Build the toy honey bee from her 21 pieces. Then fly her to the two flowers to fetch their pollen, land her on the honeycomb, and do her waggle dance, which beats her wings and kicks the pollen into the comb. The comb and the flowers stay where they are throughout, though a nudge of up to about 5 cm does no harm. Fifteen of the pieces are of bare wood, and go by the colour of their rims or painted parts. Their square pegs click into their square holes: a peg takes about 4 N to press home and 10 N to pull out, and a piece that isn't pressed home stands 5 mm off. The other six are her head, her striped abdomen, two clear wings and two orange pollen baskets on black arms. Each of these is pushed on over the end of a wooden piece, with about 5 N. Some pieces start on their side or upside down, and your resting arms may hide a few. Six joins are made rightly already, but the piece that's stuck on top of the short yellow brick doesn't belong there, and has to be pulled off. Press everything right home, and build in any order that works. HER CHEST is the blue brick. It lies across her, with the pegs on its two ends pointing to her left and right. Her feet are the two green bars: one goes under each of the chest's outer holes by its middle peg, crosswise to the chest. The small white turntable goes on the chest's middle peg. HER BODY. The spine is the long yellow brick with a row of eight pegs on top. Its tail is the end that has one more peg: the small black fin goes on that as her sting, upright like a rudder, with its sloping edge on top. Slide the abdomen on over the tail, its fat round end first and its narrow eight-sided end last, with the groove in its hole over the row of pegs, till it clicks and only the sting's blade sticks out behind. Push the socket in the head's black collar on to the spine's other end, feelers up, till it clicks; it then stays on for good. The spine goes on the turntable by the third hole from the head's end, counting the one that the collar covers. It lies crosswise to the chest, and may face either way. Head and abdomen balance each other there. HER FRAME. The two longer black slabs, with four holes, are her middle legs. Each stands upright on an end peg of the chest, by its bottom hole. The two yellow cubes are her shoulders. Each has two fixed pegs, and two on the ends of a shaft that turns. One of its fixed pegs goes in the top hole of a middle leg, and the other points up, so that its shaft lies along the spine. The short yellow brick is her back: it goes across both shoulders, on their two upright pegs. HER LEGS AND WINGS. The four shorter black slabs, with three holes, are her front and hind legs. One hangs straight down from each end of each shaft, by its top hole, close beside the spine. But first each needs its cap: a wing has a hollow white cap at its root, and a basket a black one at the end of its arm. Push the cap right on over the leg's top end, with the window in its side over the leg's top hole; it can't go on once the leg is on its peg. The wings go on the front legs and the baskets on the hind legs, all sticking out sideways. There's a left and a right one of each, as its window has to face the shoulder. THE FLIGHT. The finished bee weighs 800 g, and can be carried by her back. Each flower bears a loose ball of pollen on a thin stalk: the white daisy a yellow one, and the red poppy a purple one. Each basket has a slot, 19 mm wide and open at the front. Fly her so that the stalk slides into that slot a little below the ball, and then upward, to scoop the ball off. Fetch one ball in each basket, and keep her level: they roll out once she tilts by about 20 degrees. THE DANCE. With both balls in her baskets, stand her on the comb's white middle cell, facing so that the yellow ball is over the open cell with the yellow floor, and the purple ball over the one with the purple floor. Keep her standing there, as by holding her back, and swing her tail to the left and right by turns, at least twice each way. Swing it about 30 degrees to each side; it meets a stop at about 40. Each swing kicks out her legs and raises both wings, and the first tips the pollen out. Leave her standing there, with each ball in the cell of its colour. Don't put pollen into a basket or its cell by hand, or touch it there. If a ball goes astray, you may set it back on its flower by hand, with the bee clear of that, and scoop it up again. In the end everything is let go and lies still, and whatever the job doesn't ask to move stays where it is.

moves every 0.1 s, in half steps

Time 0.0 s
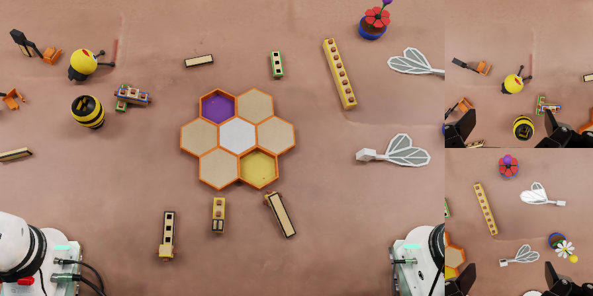C569 R627639405504600493599495490088e635592294 L387658424504599510600496500087e375593298

R482522504500498500482 L510518492498490498476
R462546508500498500482 L520538486496482496476
R444566512502496500483 L528554480494472496478
R448560512 L528548482496476496495
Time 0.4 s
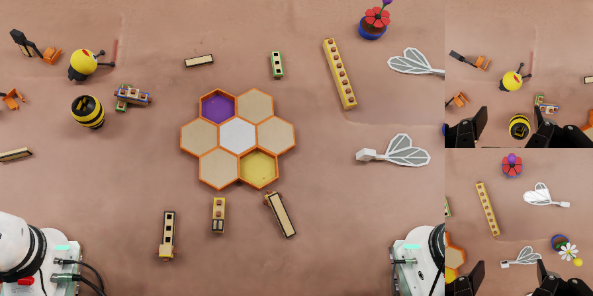C569 R622645406504600493600495492070e634592295 L388663423504600508600496508063e376593298

R446562510 L532548480496476494500
R446562510504500502500 L534548478496472494500
R442568512 L536554476496468492500
R452554510 L532542478496474492500
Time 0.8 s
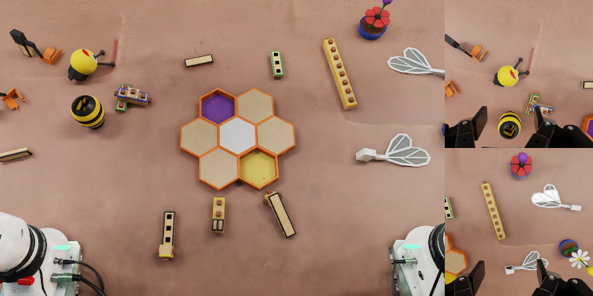C569 R615654408504600494600495494070e633592295 L392671420504600505598495521063e376593298

R448558508 L534544476496474492500
R446560510502500502500 L534546476496472492500
R438566514 L538552474496468492500
R448554512 L534542478496474492500
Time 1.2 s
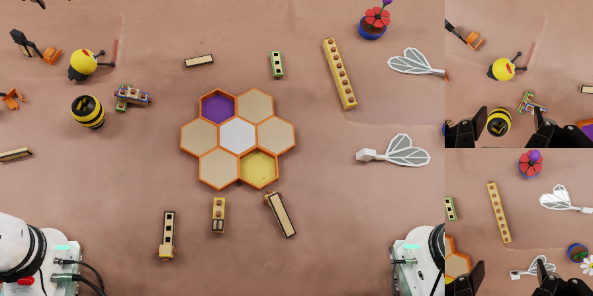C569 R607663409504600494600496495070e632593297 L396678417506600503594494533063e377593298

R446558512504500502500 L534544476496474492500
R446560514 L536544476496472492500
R440566514504500502500 L538552474496468492500
R450554510 L534542478496474492500
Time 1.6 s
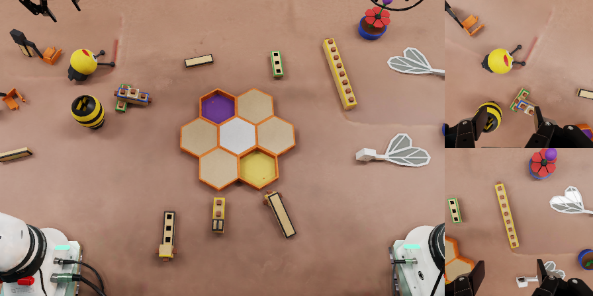C569 R599673411503600495600497497070e631594299 L400685414508600501589493545063e377593298

R448556510 L534544476496474492500
R448558514504500502500 L534546478496472492500
R442566516 L538552476496468492500
R454554514 L534542480496474494500
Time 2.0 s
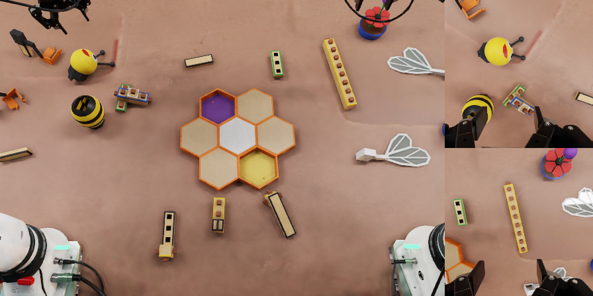C569 R592682412502600495600498498070e629595303 L403693411510599499582492556063e377593298

R452556512502500500500 L534546480496472494500
R450558516504498500500 L536548480496470492500
R442566518 L540554478494468492500
R454554516 L532546482496474492500
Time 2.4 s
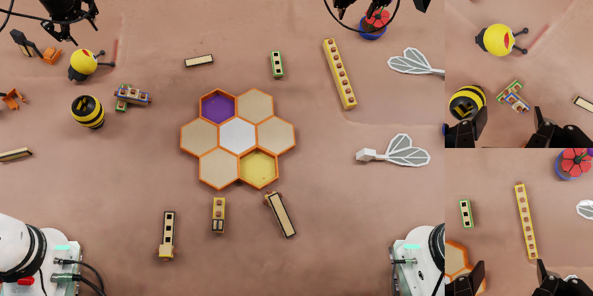C569 R584691413501600495600499499070e627598307 L407700408512599498574492567063e378594299

R452558516 L534548480496474494500
R452560518504498496500 L536548480496470492500
R446566522506498496500 L540554478494466492500
R456552520506498496500 L534544482496474494500
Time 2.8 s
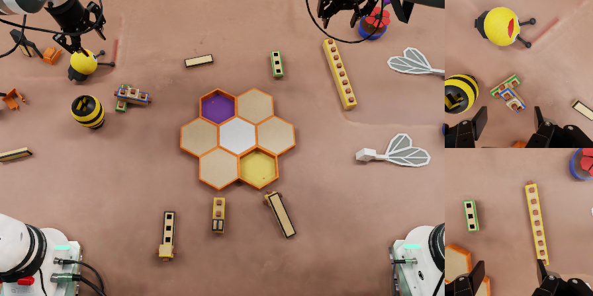C569 R576700414501600496600499501070e625600312 L411707405515599497565493576063e379594300

R452554522 L532546480494474494500
R450556524 L534548480494470492500
R444562528506498498500 L538554478494466492500
R452548526 L532544482496474494500
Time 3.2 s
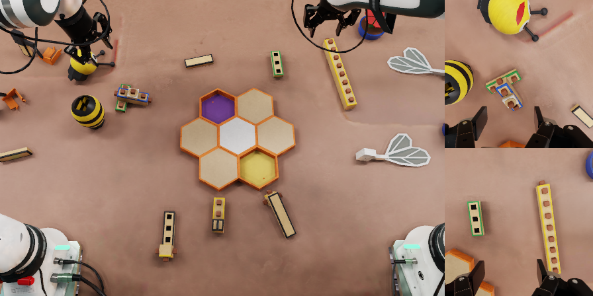C569 R569710415501600496600499502070e622604316 L415715402518598496554494584063e380595302

R448552530 L534546480496474494500
R446554532 L536548480496470494500
R438560534506498500500 L538554478494466492500
R448550530 L532544480496472494500
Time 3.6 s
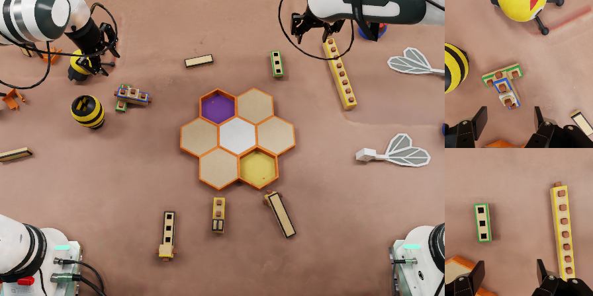C569 R562719416501600497600500504070e619608321 L419722399520598496543495590063e381596303

R444554530 L532546480494474494500
R444556532 L532548480494470494500
R438558534506500498500 L536550480494468494500
R446550532 L530544482496474494500
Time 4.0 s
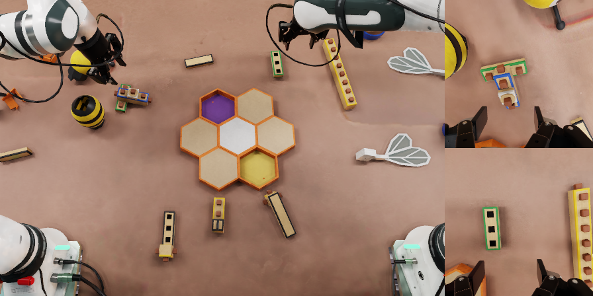C569 R555728418500600497600500505070e615614326 L423729396523597495531497595063e382597306

R450548532504498498500 L528540482496476494500
R458540530 L526534486496478496500
R464532532 L522530488496480496500
R468526530506500500500 L522524488498482496500
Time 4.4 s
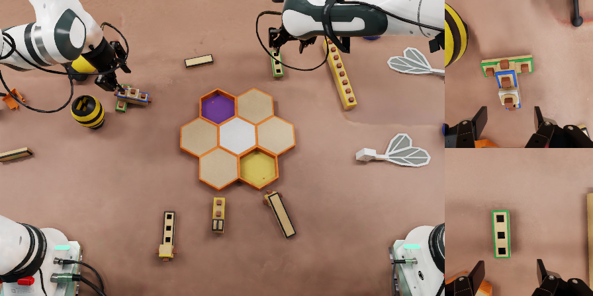C569 R549734419500600497600500506070e612619330 L426735394525597495522499598063e383598308

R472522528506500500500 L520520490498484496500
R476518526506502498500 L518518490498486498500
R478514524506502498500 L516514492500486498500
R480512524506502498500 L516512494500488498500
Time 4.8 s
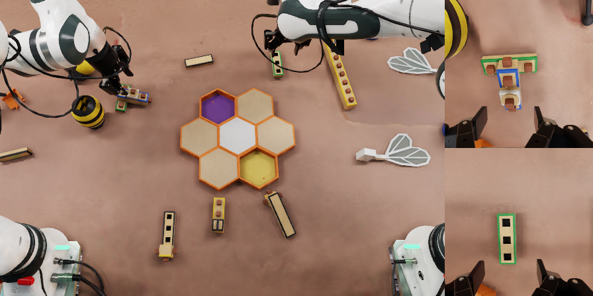C569 R546738420500600497600500507070e611622332 L427738393526597496517500598063e384599309

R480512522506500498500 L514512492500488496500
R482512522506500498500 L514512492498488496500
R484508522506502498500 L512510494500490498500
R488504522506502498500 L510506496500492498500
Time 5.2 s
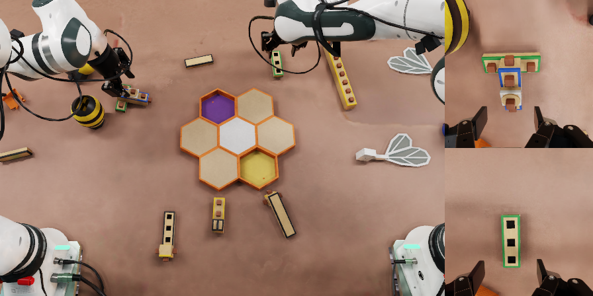C569 R545740420500600497600501507070e610624333 L428739393527596496514500599063e384599310

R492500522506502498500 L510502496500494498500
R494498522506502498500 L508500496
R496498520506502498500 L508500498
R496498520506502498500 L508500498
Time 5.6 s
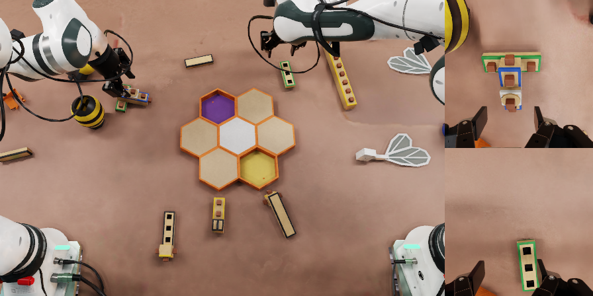C569 R544740421500600498600500507070e609624333 L428739393527596496513501599063e384599310

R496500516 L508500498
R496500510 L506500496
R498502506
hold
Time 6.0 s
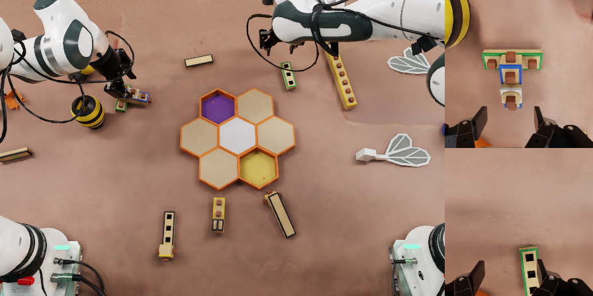C569 R543740423500600500600500506070e609625334 L429740392528596496512500599063e384599310

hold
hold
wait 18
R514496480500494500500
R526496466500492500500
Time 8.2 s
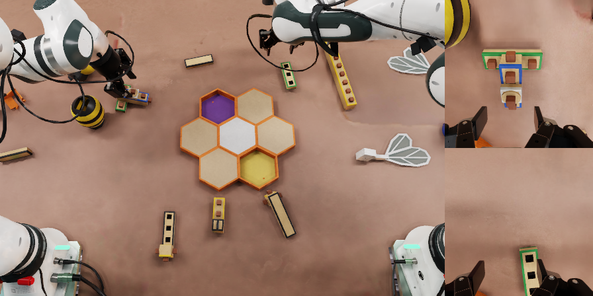C569 R544740423500600500600500506070e609625333 L429739392528596497512500599063e384599310

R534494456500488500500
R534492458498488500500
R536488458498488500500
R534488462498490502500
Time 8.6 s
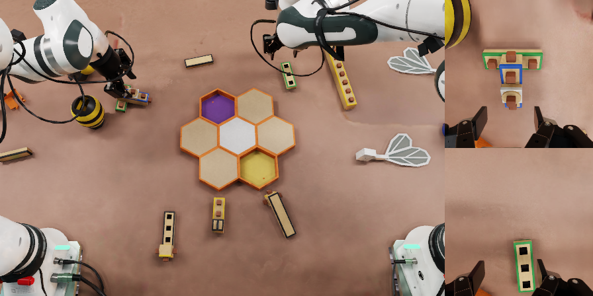C569 R547740419501600500600499510070e610621331 L429739392528596497512500599063e384599310

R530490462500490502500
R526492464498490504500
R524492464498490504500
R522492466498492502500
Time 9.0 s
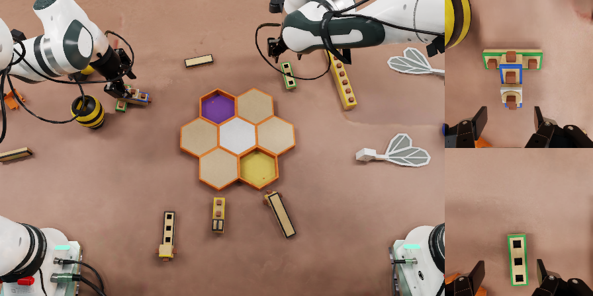C569 R550740416501600500599499513070e612618330 L429739392528596497512500599063e384599310

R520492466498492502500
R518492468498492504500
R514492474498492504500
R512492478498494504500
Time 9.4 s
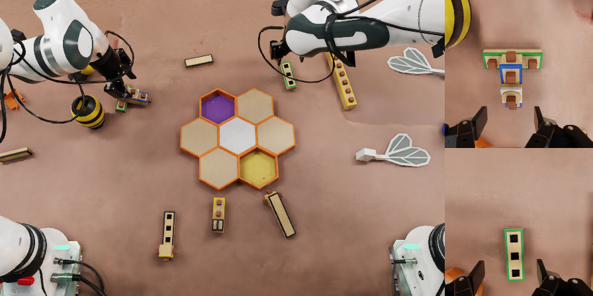C569 R551740414501600501599499514070e613617328 L429739392528596497512500599063e384599310

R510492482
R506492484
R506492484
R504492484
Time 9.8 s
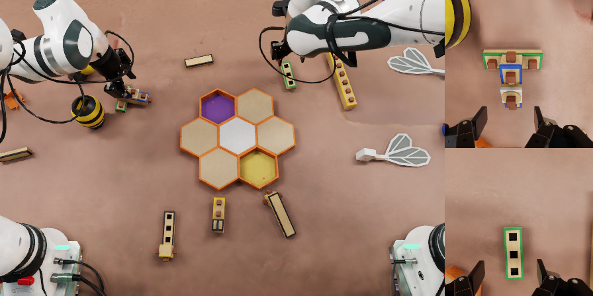C569 R552739414500600500599499515070e614616328 L429739392528596497512500599063e384599310

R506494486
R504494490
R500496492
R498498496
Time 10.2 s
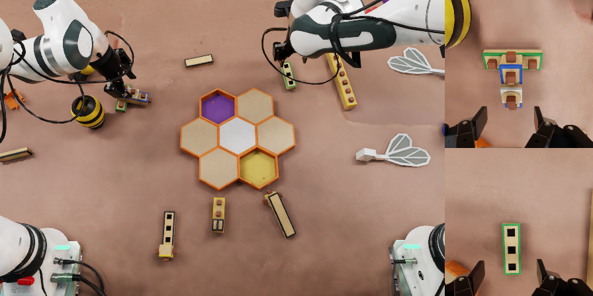C569 R553738412500600500599500517070e615614327 L429739392528596497512500599063e384599310

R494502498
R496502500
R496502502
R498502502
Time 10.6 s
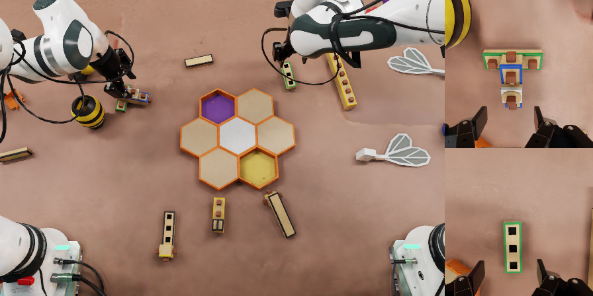C569 R552738412499600500599501516070e615614327 L429739392528596496512500599063e384599310

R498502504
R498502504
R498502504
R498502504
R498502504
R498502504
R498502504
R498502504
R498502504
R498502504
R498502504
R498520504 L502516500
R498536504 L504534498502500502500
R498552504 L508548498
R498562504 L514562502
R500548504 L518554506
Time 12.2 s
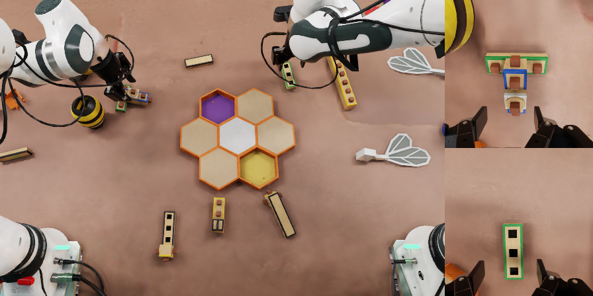C569 R552744411498600499599502516070e614617329 L429743391527596496511501599063e385600311

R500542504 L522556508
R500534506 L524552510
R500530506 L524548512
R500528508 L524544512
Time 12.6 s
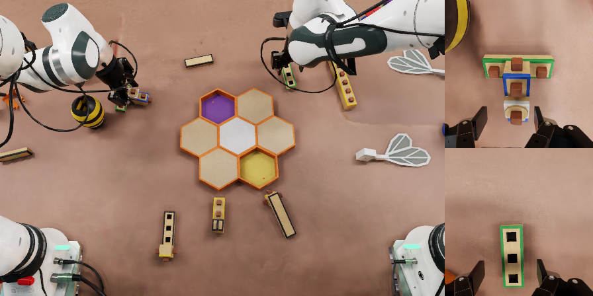C569 R552749411498600498599503516070e614619331 L429748390526596496511501599063e386602314

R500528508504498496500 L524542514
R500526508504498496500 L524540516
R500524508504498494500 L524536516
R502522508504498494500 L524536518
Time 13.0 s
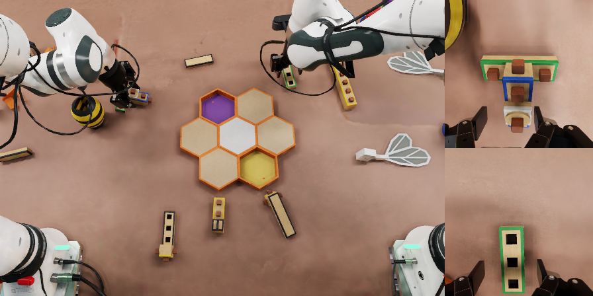C569 R552752411497600498599503516070e613620332 L430751389526596496511501599063e387603316

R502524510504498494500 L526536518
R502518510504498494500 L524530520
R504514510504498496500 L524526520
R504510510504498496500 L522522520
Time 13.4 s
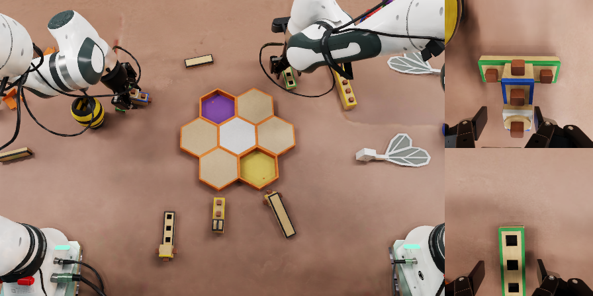C569 R552754411497600498599503516070e613621332 L430753389526596496511501599063e387604317

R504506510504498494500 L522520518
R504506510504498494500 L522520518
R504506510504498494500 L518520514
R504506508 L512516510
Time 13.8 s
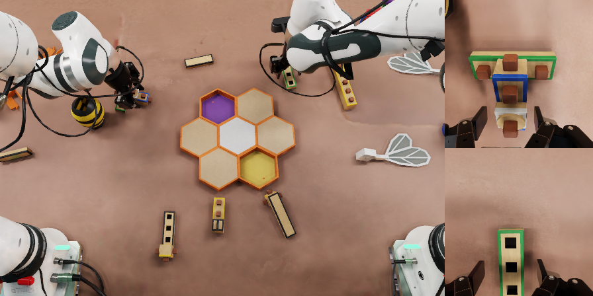C569 R552755412498600499598502517070e612622332 L433755391527596497512500599063e388605319

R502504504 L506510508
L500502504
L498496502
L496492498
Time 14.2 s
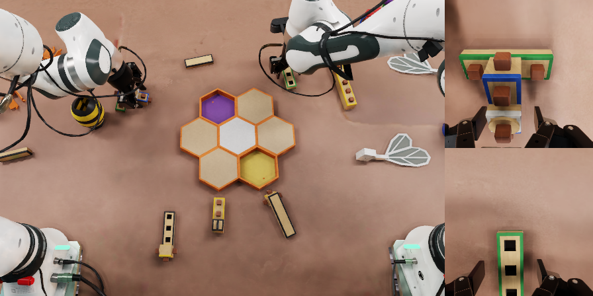C569 R552755412500600500599500517070e612622333 L434756392527596497512500599063e389607321

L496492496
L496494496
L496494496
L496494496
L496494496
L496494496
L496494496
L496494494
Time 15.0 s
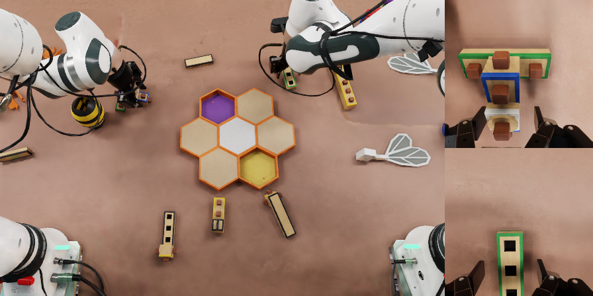C569 R552755412500600500599500517070e612622333 L434756392527596498512499599063e389606320

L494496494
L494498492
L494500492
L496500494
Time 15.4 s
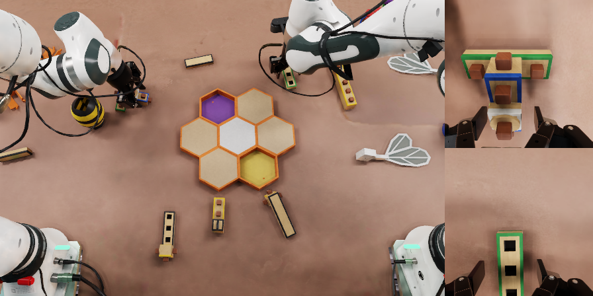C569 R552755412500600500599500517070e612622333 L433755392527596498512499599063e389606320

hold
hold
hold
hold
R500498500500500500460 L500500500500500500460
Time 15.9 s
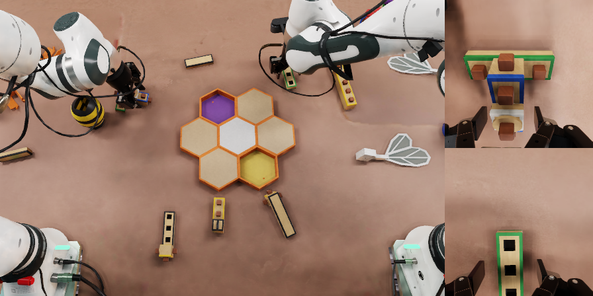C569 R552755412500600500599500517069e612622333 L433755391527596497512499599063e389606320

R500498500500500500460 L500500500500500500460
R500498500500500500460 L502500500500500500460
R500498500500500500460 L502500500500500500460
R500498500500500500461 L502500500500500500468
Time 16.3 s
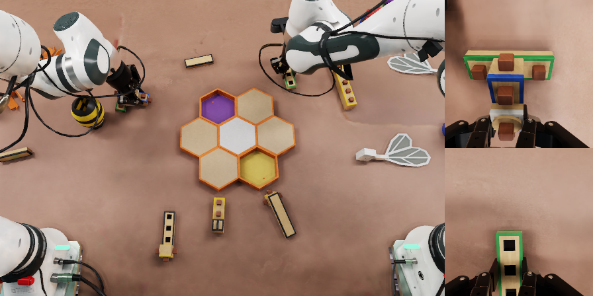C569 R552755412500600500599500517032e612622333 L433755391527596497512500599032e389606320

R500498500500500500469 L502500500500500500468
R500498500500500500469 L502500500500500500468
R500498500500500500469 L502500500
L502500500
L502500500
L502500502
L502500502
L502500502
L502500500
L502500502
L502500502
L502476500
L502452500
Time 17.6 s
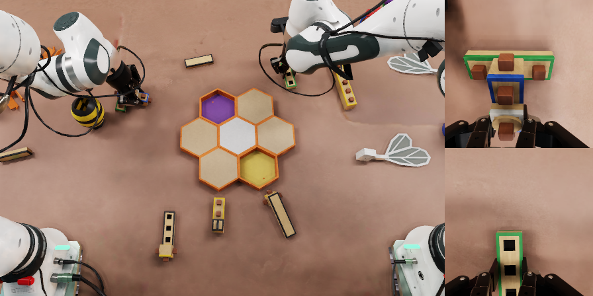C569 R552755412500600500599500517032e612622333 L433754391527596497512500599032e389605319

L510438496504508506490
L514432494508514514490
L522444484514522524490
L528456476516528530490
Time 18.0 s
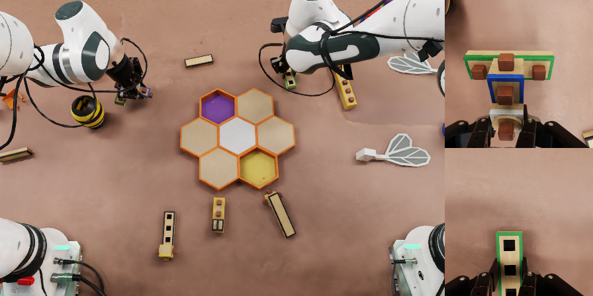C569 R552755412500600500599500517032e612622333 L436745391522598499521497598032e389602313

L534468470518530534490
L536472470520532536490
L534474472522534536490
L534472476522534534490
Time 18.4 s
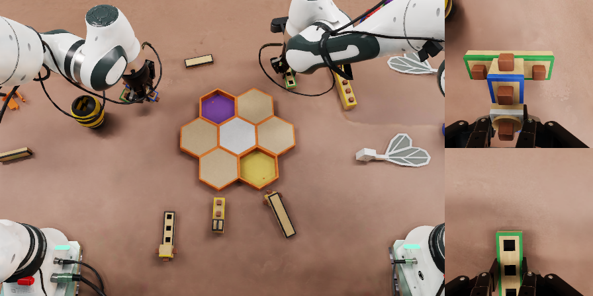C569 R552755412500600500599500517032e612622332 L443741387505600506539493592032e392599307

R500476498 L532470478522534534490
R500452498498500500490 L532468480522536534490
R494436492492506500490 L534468482522536534490
R486428484484510500490 L538466486524536532490
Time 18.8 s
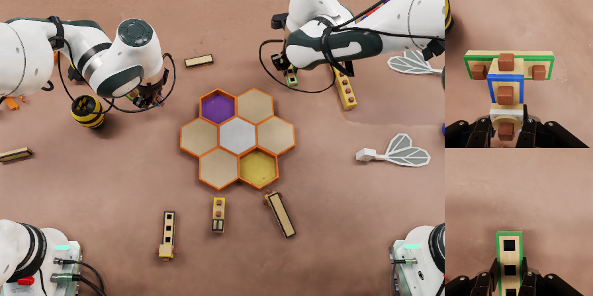C569 R553749412502600499599498516032e612620331 L448738382490598516558493581032e395598303

R472436474472520502490 L542466490524536532490
R462446468464526502490 L544466494524536534490
R456458468460530504490 L546466496524536534490
R450466472458532504490 L550466496526536534490
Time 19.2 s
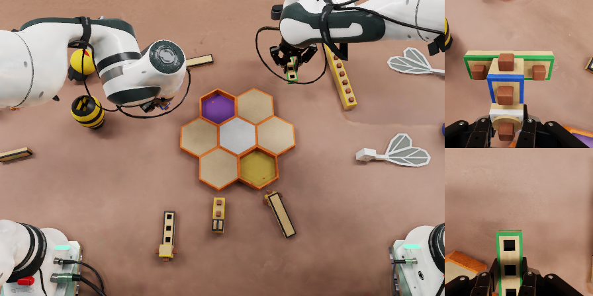C569 R551738406504598483600496505032e612619330 L453733378478593528573497568032e397597299

R444474474456534504490 L552466496526536532490
R440482476454534504490 L556466494526538532490
R436484480454534506490 L558468494526538532490
R434484480454534506490 L560470494526538532490
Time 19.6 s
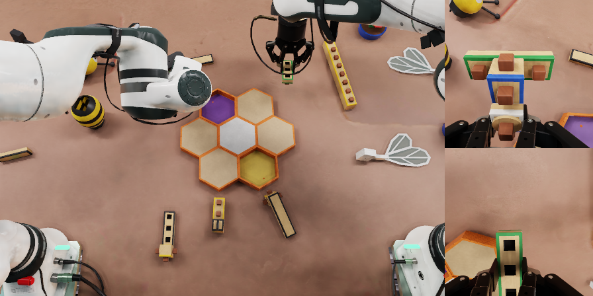C569 R547731400503593464599493491032e611624333 L458728375471586541584503554032e400597296

R432482480454534506490 L562472496526538530490
R432480480454534506490 L564476496526538530490
R432478480456534506490 L566478496526538532490
R432476480456534506490 L570482494524540532490
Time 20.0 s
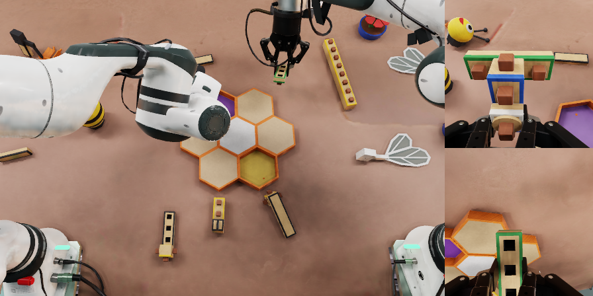C569 R541725394497582443596487475032e608634339 L464722371466574558592513537032e403598293

R434474480456534506490 L572484494524540532490
R434474480454536506490 L574484494524542532490
R436472480454536506490 L574482494522542534490
R438472482454536508490 L574482492522544536490
